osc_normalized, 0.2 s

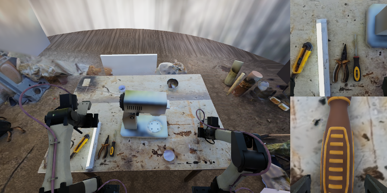R 364 -351 21, 46 -6 -89, -14 -99 0, 54. L 276 359 313, 46 0 -89, 3 -100 1, 90. Camera -86 46 924, 66 2 -75, 2 -100 -1

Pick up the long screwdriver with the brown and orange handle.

[0.000, 0.000, -0.005, 0.013, 0.002, -0.002, 0.71, 0.000, 0.000, 0.000, 0.000, 0.000, 0.000, -1.00]
